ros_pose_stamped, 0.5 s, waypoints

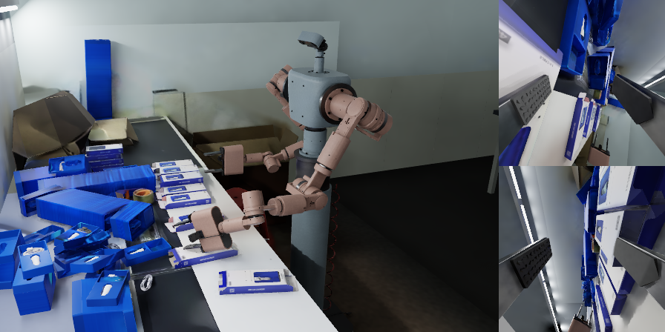R 415 -333 113, 100 -3 1, 1 0 -100, 81. L 672 297 80, 60 -69 -41, 26 -32 91, 82. Camera 944 1739 874, -32 -88 -34, -94 34 0
right_pose: {position: {x: 0.4152, y: -0.3333, z: 0.1129}, orientation: {x: -0.492, y: 0.505, z: -0.509, w: 0.493}}
right_gripper: {position: 0.0812}
left_pose: {position: {x: 0.6722, y: 0.2971, z: 0.0795}, orientation: {x: 0.788, y: 0.289, z: 0.191, w: 0.508}}
left_gripper: {position: 0.0818}

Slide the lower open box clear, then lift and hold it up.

right_gripper: {position: 0.0817}
left_pose: {position: {x: 0.6434, y: 0.3060, z: 0.0777}, orientation: {x: 0.790, y: 0.285, z: 0.186, w: 0.510}}
